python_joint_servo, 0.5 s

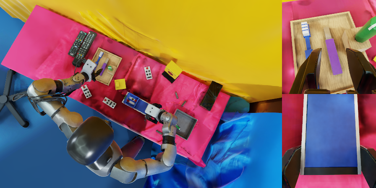R joints -56 -46 56 21 15 0 62, 262 -74 19, -10 60 -79, 99 17 0, 66. L joints -62 103 -104 -21 -97 -21 14, 270 281 74, 76 -2 -65, -1 -100 2, 33. Camera 184 -74 1131, 11 8 -99, 62 -78 0
right.servo_j([-0.980, -0.796, 0.984, 0.362, 0.269, 0.003, 1.086])
right.gripper.move(0.066)
left.servo_j([-1.083, 1.804, -1.810, -0.365, -1.696, -0.365, 0.243])
left.gripper.move(0.033)

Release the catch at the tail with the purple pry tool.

right.gripper.move(0.026)
left.servo_j([-1.128, 1.736, -1.779, -0.437, -1.863, -0.304, 0.499])
left.gripper.move(0.032)
